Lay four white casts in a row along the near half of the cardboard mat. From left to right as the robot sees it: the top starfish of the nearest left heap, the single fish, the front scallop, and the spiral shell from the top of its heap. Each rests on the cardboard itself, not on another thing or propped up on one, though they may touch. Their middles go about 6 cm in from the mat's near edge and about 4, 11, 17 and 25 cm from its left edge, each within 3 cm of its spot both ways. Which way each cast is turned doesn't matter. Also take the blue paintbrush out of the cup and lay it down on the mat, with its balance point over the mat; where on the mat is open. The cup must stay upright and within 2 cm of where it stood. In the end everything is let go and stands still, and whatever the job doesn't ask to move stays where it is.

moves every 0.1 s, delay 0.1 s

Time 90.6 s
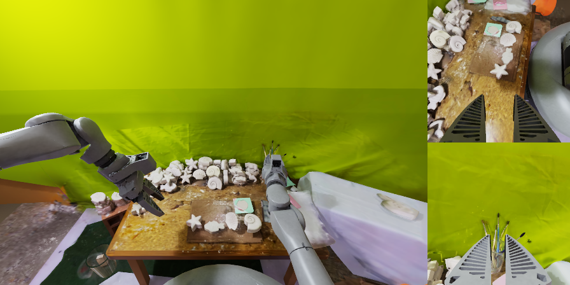C530 R576627435525509597597491476029e548606266 L455628357541590513526502403060e382530275 E500530

R505500517
R505500515
R504500513
R504499510
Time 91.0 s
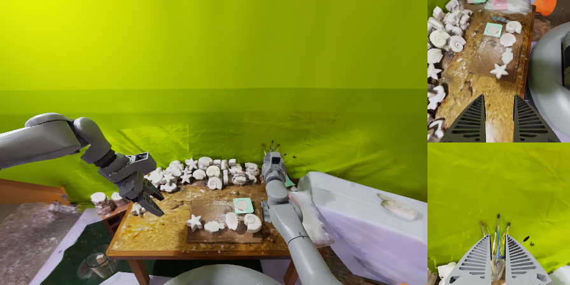C530 R577628441525509596597491476029e549604272 L455628357541590513526502403060e382530275 E500530

R503499508
R503499507
R503499506
R503499506
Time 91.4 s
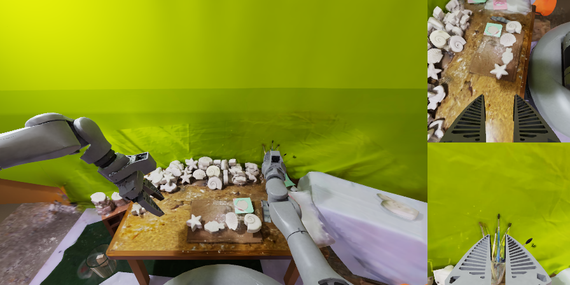C530 R578628443525509597597491476029e550603276 L455628357541590513526502403060e382530275 E500530

R503500506 Le500506499
R503499506 Le500506499
R502498503 L500506495
R501498501
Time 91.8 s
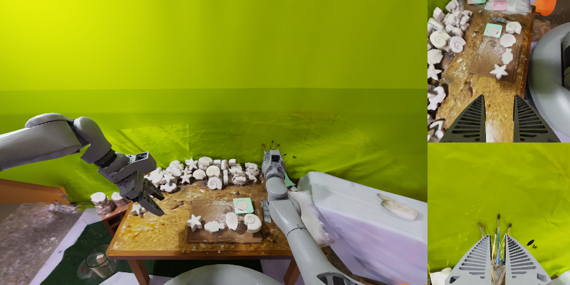C530 R578629445525509597597491476029e550602277 L455628357541590512526501403060e382531275 E500530

L499496503
L499498502
hold
hold
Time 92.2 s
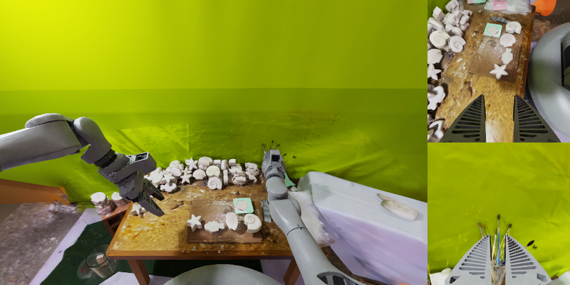C530 R578628445525509597597492476029e550602278 L455628357541590513526502403060e382531275 E500530

hold
hold
R503501506501501500500
R505502511
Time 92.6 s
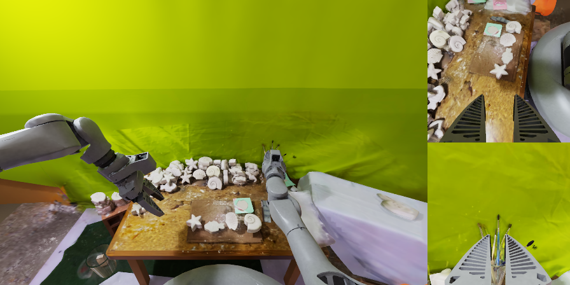C530 R579629446525508597597492476029e550601279 L455628357541590513526502403060e382531275 E500530

R507502515501501501500
R507501517
R506500518
R506499519
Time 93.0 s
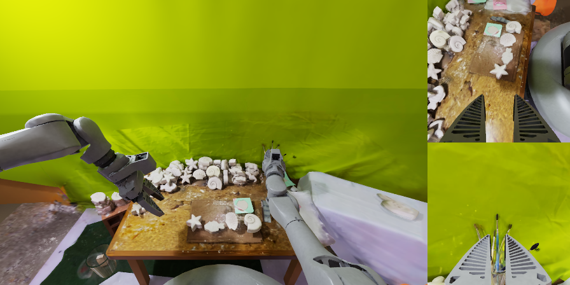C530 R581630452526508596597493475029e551597287 L455628357541590513526502403060e382531275 E500530

R504499515
R503498511
R502499507
R501499505
